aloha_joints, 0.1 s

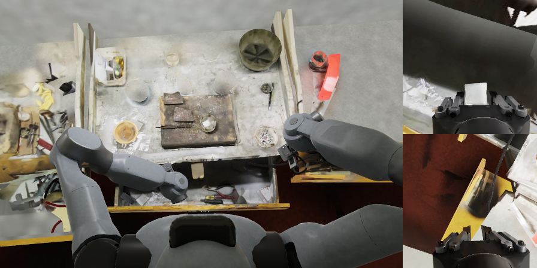R joints -84 -55 35 129 18 -28 -62, 319 -418 190, 7 -52 -85, 91 39 -16, 20. L joints 170 64 -77 -106 -156 -33 -47, 287 97 -182, 18 2 -98, 39 -92 5, 39. Camera 44 2 1150, 34 -1 -94, -3 -100 0
[2.974, 1.110, -1.351, -1.844, -2.730, -0.576, -0.817, 0.44, -1.462, -0.961, 0.614, 2.251, 0.314, -0.490, -1.081, 0.23]

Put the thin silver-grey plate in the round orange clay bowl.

[2.923, 1.046, -1.365, -1.911, -2.721, -0.520, -0.858, 0.00, -1.462, -0.961, 0.614, 2.251, 0.314, -0.490, -1.081, 0.23]
